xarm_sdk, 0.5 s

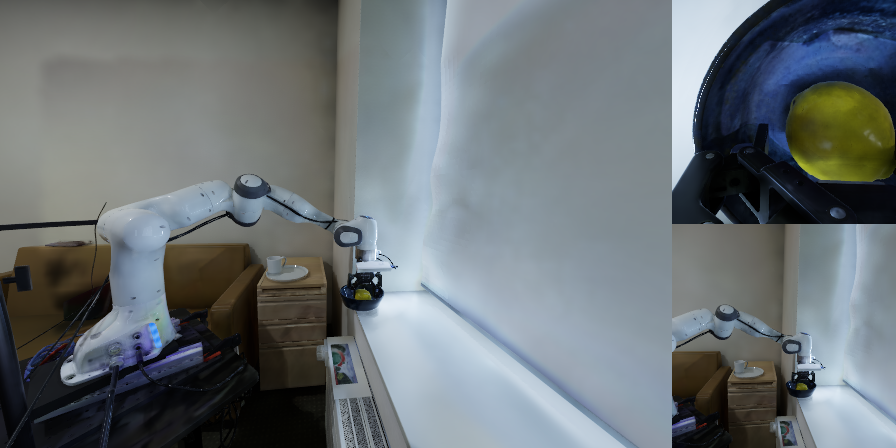R 652 -343 272, 0 1 -100, -70 71 1, 84. Camera -118 -785 702, 78 61 -13, 62 -79 2
arm.set_servo_cartesian([652.0, -342.8, 272.1, 179.6, 0.1, -135.3])
arm.set_gripper_position(801)

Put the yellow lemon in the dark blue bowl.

arm.set_servo_cartesian([630.3, -324.5, 392.8, 179.7, 0.1, -135.3])
arm.set_gripper_position(850)
